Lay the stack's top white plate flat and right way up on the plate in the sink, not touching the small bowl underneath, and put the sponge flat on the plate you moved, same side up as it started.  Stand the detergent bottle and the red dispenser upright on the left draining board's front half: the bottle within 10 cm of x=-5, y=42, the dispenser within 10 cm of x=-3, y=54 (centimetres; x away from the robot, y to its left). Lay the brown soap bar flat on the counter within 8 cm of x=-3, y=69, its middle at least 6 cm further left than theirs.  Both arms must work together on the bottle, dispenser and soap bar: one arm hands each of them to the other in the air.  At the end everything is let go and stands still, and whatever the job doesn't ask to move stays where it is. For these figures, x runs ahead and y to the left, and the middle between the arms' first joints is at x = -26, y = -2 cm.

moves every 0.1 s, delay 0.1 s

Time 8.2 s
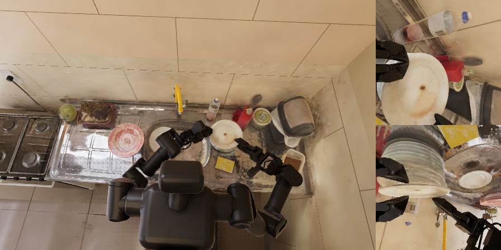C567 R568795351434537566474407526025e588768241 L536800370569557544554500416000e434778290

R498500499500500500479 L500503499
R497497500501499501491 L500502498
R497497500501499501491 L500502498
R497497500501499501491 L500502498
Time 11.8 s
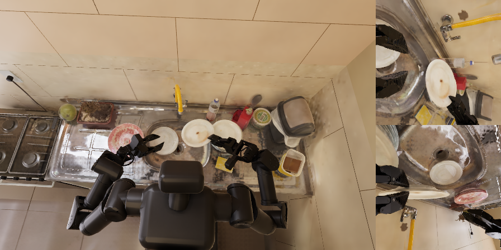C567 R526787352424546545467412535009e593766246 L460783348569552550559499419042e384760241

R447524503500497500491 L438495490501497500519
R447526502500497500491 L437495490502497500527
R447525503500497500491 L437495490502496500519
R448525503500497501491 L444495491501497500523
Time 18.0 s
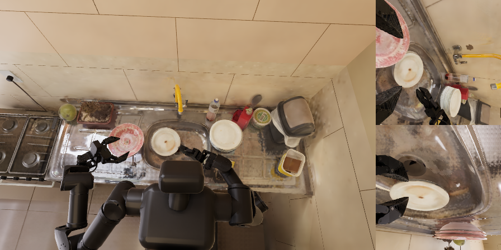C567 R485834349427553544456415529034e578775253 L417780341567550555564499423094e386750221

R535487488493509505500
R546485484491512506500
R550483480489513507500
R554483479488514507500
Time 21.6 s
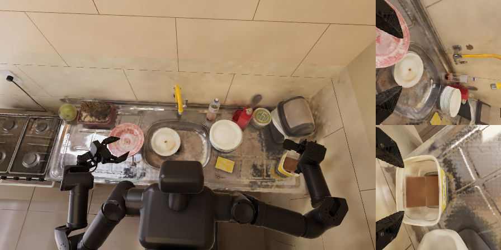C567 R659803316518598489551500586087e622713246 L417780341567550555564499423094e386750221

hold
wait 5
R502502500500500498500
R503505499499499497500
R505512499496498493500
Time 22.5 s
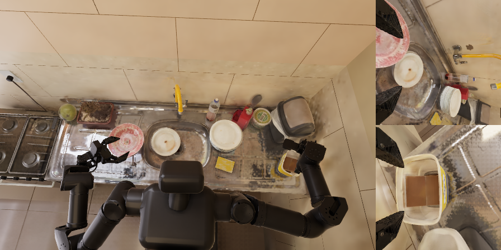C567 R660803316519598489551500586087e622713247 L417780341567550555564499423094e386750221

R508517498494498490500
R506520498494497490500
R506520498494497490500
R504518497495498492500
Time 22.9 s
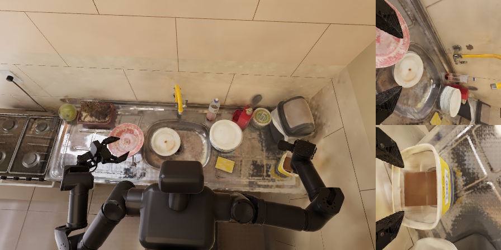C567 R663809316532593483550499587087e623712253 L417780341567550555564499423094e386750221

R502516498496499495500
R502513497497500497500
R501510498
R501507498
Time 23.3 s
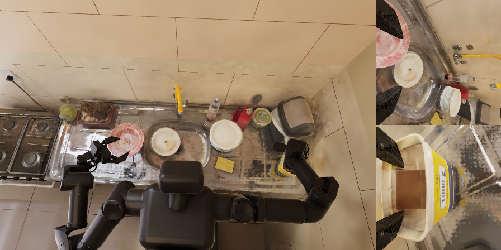C567 R664815315538590479549500587087e623711260 L417780341567550555564499423094e386750221

R501505498
R501502499
hold
R500501499500499500480
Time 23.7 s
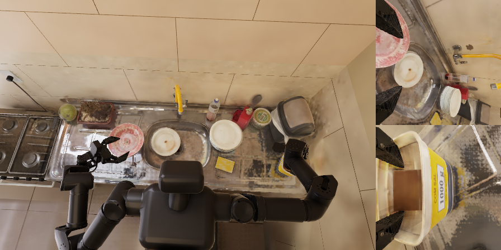C567 R664816315538590479549500587087e623711261 L417780341567550555564499423094e386750221

R500501499500499500480
R500501499500500500483
R500501499500500500486
R500501499500500500486
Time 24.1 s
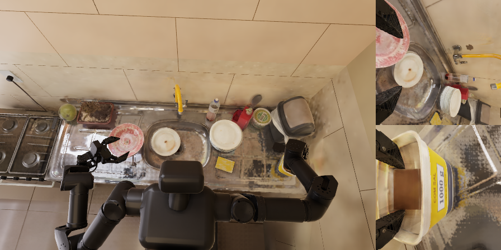C567 R665816315538590479548499587082e623711261 L417780341567550555564499423094e386750221

R500501499499500500486
hold
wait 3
R499497499
R499494499
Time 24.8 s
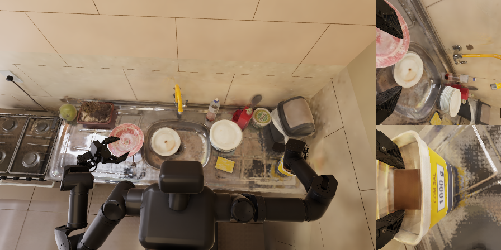C567 R665816315538590479548500588082e623711261 L417780341567550555564499423094e386750221

R500485500
R501476504
R501465507
R500457507
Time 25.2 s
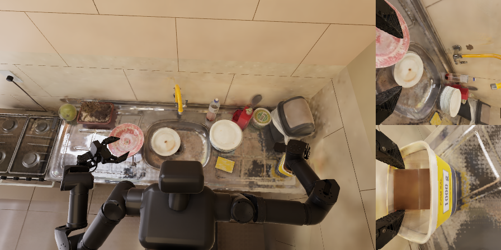C567 R664810313538589476548502588082e623712257 L417780341567550555564499423094e386750221

R498451507504500501490
R496449506504499501490
R485460504506497505490
R474471502508495508490
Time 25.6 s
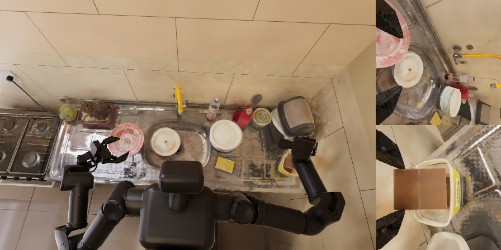C567 R662793313537591479546502589082e622714247 L417780341567550555564499423094e386750221

R461487497510493512490
R452498496512490515490e489509457
R446504494513489516490e486509456
R447505490511489516490
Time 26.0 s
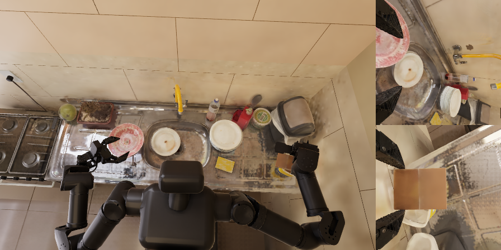C567 R644790313520598496534497594082e618718232 L417780341567550555564499423094e386750221

R446508490511489517490
R447506493512490516490
R446506493512490516490 L503501501502501502500
R446506494512490516490 L507502502503502503500
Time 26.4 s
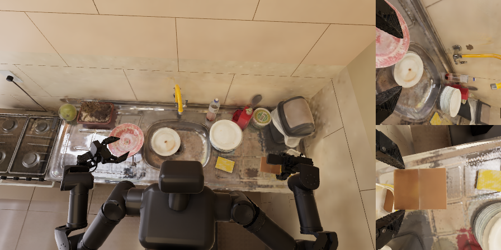C567 R620794310496599513519488597082e610724217 L417780341567550555563500423094e387750221

R446505499511492516490 L518505503506504505500
R446504504511494515490 L525507504508505507500
R446503511511496514490 L534509503510507508500
R446502515510498513490 L538509504512508510500
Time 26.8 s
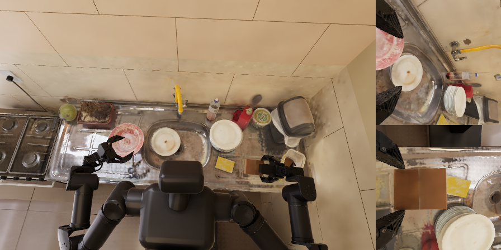C567 R597797311472592527512475596082e602730209 L424782343565550557558514420094e388751220

R445500519511498513490e487523498 L540510504512509510500
R444499520511498513490e486525499 L540510503512509510500
R444499521511499513490 L540510504512508510500
R444498521511498513490 L541510503511508509500
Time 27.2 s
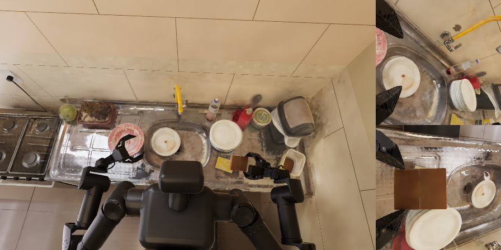C567 R575798319456580540516463592082e597737208 L438786345564549559545538420094e388752220

R444499520510498513490 L541509503511509509500
R445499520510498513490 L541509504512509510500
R444499521511498510490 L541508505512509510500e498510514
R446501522511498507490e486528511 L541508504512509510500e499512516
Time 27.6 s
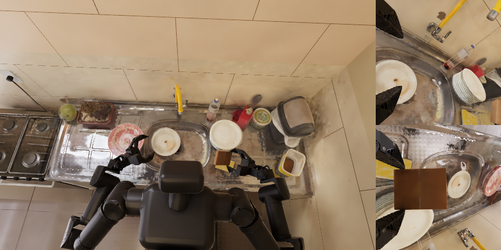C567 R552798327442565549521453586082e593745210 L453790346563548561529558424094e387753224

R446501525511498503490e487530516 L540507506513509510500
R447500529511498500490 L540508505512509510500
R446499530511497496490 L536508505511508508500
R446499532512497494490 L532507504510507507500
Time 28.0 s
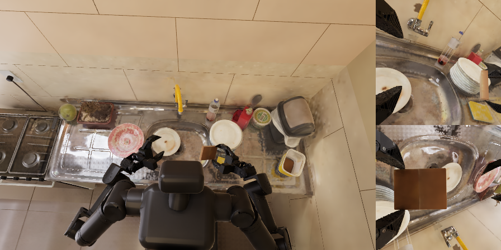C567 R532802337440557556519442579082e589755217 L468793348563546562511575435094e386757231

R445497533513497494490 L522506503506504506500
R446497533512497494490 L515503502504503503500
R447498533512498494490 L507500501
R447498533512498494490 L502501500
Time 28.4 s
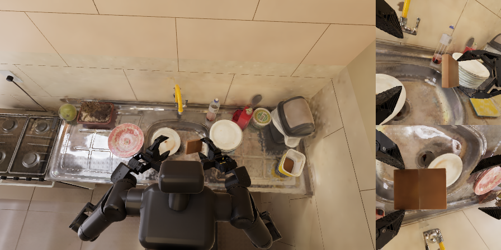C567 R512804349445555562508429570082e583767229 L476795349564544563502581441094e387761235

R451498529510498495490
R457497528509498495490
R471496521507499497490
R482495515505500499490
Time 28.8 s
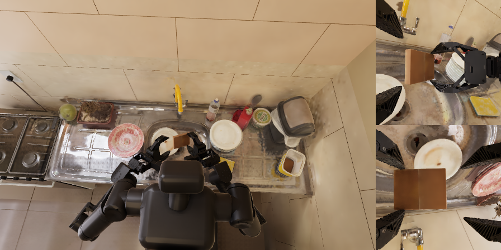C567 R494806359447552567500421562082e572776240 L476795349564544563502581441094e387761235

R494496510503501499490
R499496507
R502496505
R502497504
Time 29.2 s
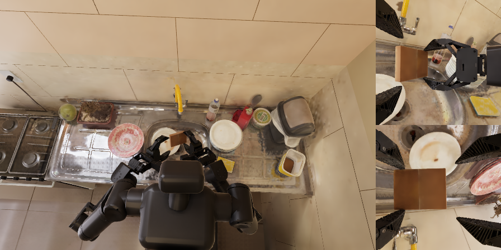C567 R491805361448551568499420560082e569778243 L477795349564544563502581441094e387761236

R502497504
R502497504
R502497504
R502498503
R501499502
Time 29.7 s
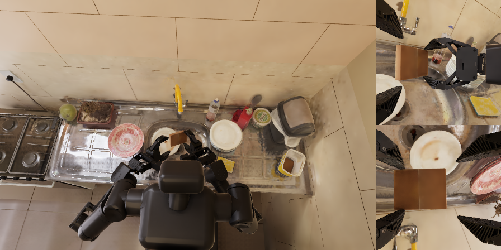C567 R491805362448551569499419559082e569778243 L477795349564544563502581441094e387761236

hold
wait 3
L502502503
L503503506
L507506511
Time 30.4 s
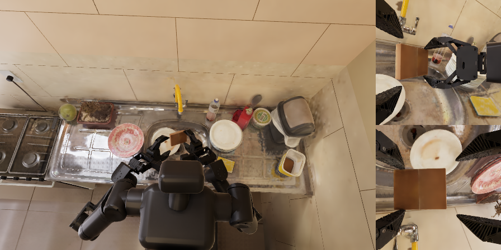C567 R491805362448551569499419559082e569778243 L477796349564544563501581442094e388762237

L510509514501500499500
L512509515
L512508514
L512507513
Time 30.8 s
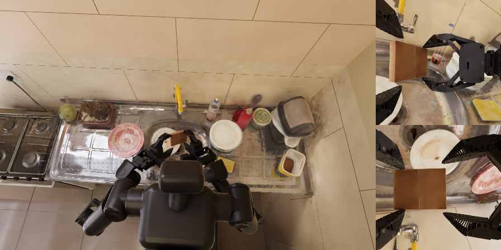C567 R491805362448551569499419559082e569778243 L481799354565543563502582442094e391766241

L511507512
L508505509
L505503506
L502502502499500499460
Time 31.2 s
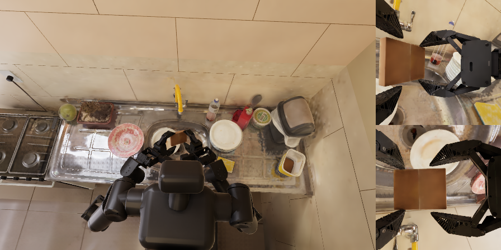C567 R491805362448551569499419559082e569778243 L485801358565543563502582443094e395770245

L501501501499500499460
L500500500500500500460
L500500500500500500460
L500500500500500500460
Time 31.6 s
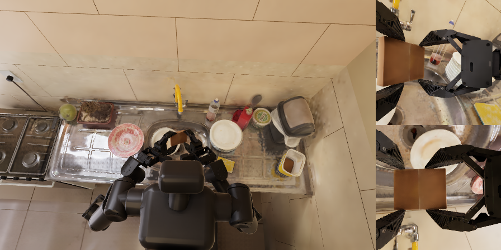C567 R491805362448551569499419559082e569778243 L485802359565543563502581442083e395771246

L500500500500500500460
hold
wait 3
R500500499500499500514
R500500499500499500513
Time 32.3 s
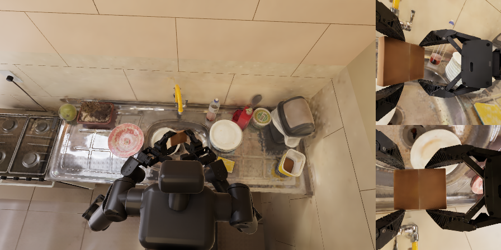C567 R491805362448551569499419559083e569778243 L485802359565543563502581442083e395771246

R500500499500500500511
R501500500500500500506
R503498497e508497501
R505497494e511496499
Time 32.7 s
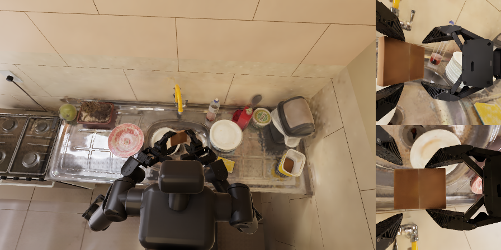C567 R491804362448551569499419559095e570778243 L485802359565543563502581442083e395770245

R512492491500501503500 L494499500499499499490
R518490488500502506500 L487499499498497497490
R529489489499504512500 L471498499497493493490
R536489490499506517500 L460498498495490491490
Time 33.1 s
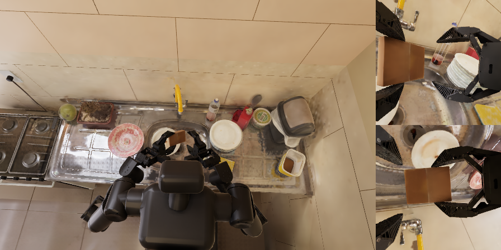C567 R495801360446547570504419558095e574775240 L483802359565543563505580441083e394770244

R545491493499508521500 L447500497493487490490
R547492494498508525500 L442498496492486487490
R550495497497509525500 L438500496492485487490
R550495497497509525500 L436501497492485488490
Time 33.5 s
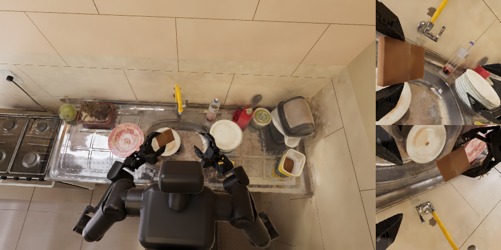C567 R509793357440527575536425555095e582768228 L465800358561538569528571436083e391764234

R548495500497510525500 L437501496492485487490
R548496503497511524500 L437500496492485487490
R544495510496513524500 L437500496491485487490
R542497516494514523500 L437499496491485488490
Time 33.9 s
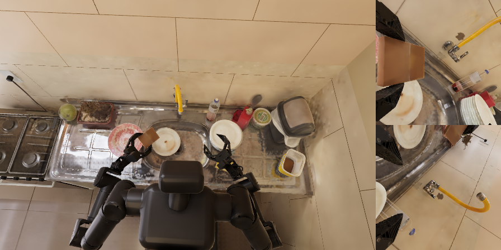C567 R530788357446503584571449548095e582764222 L437800358552537577558552437083e392758224

R538495522493515523500 L437499496492485488490e514500488
R538494526492516522500 L438499496493485488490e514503491
R537493528492517522500 L438500494494484488490
R536491529493517522500 L439500490496485490490
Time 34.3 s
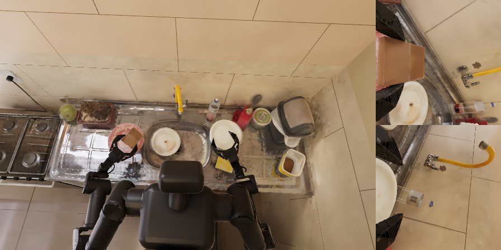C567 R546786365466498594593482533095e576768222 L413800357542538582578532446083e397758219

R535491529493516522500 L441505484497486493490
R536490529493516522500 L442507480498487494490
R536489529493516522500e496509517 L444507477499487495490
R536488529493517522500e501509521 L442508476500486496490
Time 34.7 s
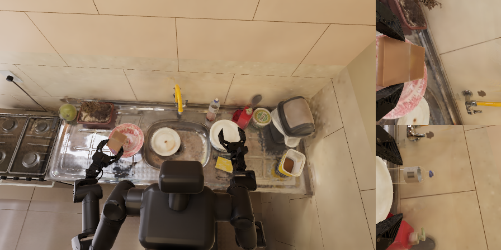C567 R562785376490501599598517510095e569772225 L390801352530538588590520461083e400757216

R531492524492515516500 L444508476500487495490
R528494520492515511500 L444509476499487495490
R523502510490515501500 L443507476500487496490
R517507503487513493500e514500515 L443507477500487495490
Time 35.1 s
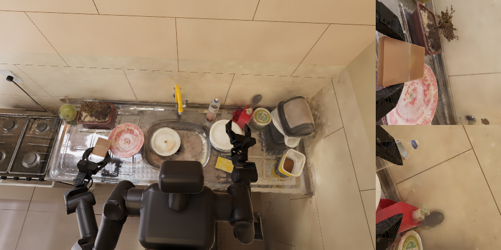C567 R576785384513514598592536483095e569775233 L367805343516537592597513478083e402757214

R511513495485512487500e521497515 L443507477500486495490e494498502
R508515492484510482500 L444506477500486495490e492498503
R504515492485508483500 L444507476500487496490
R504510494488507485500 L444507476500487496490
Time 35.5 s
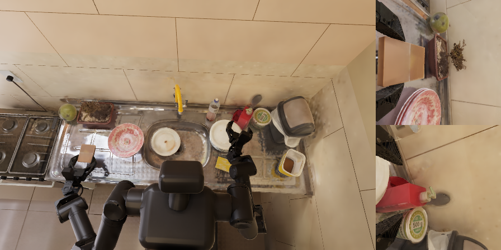C567 R582792380535532588591511460095e573776239 L345808334501537593600506497083e401757215

R502506497492505490500 L448508481500489496490
R500503499495503494500 L451510484500491497490
R501501500498502498500 L458513491501494498490
Re508497503 L463516496501496499490
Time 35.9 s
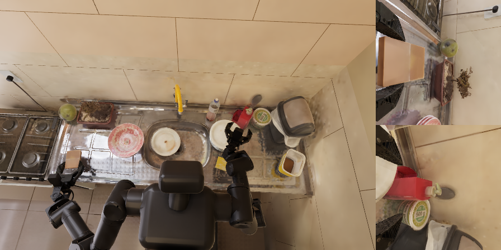C567 R583795379545537581588495453095e573777244 L324813327490538592599501511083e397759220

Re510496502 L470516500
L476516502
L484512502
L490507502
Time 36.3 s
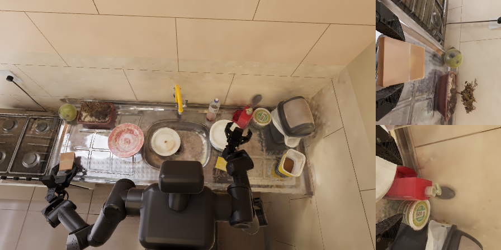C567 R583795379545537581588495453095e575776245 L313820326488538592599500513083e391761229

L495503502
L498500502
L500499502
L500499501
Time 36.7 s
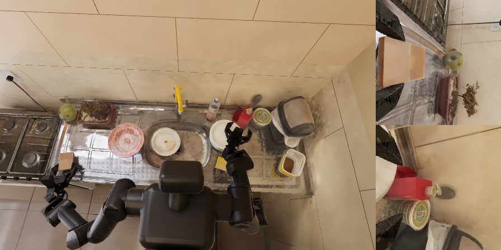C567 R583795379545537581588495453095e575776245 L311821327487537592599500514083e390762232

hold
L500499501
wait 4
R501501503 L500503500
R503503506 L500506500501500499490
R506506513500502500500 L500511499
R509508518500503499500 L499514499502500498490
R509508522501503500500 L500514499
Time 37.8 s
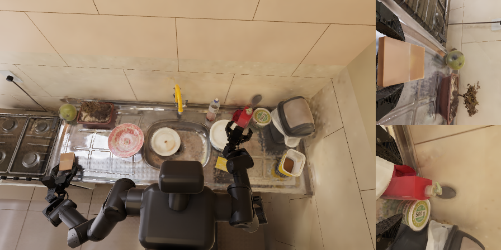C567 R585797382547538580587495451095e575777248 L311824326488536592599499513083e390763235

R510508522501503500500 L499512500
R509508520 L499507501
R508507519 L499505501
R508506517e506497515 L500502500
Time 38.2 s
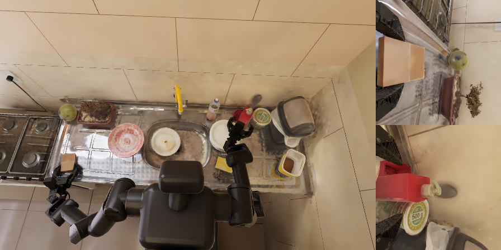C567 R589801390550537579586495449095e573777255 L311828326489536593599498513083e389764239

R508505516e506497514
R507503511
R504502508
R501501504500499500460 L500501500500500500514
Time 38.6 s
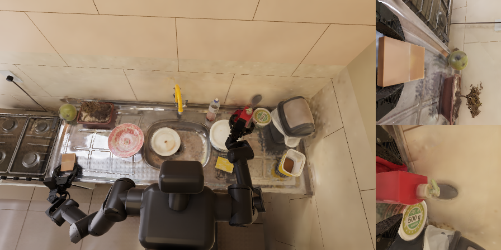C567 R592803395550537578585495448095e575777260 L311828326489535593599498513083e389764240

R500500502500500500460 L500501500500500500512
R500499500500500500460 L500501500500500500510
R500500500500500500460 L501501500500500500506
R499501500500500500460
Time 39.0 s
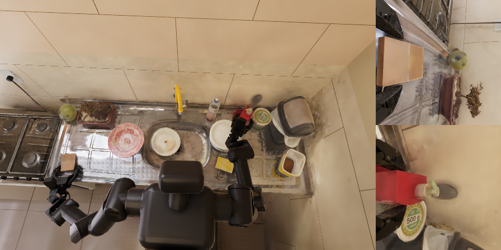C567 R593803396550537579586495448065e575777260 L311828326489535593599498513093e389764240

R499500500500500500460
R499500500500500500460
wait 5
R500497500 L499496499
R500493500 L499492498
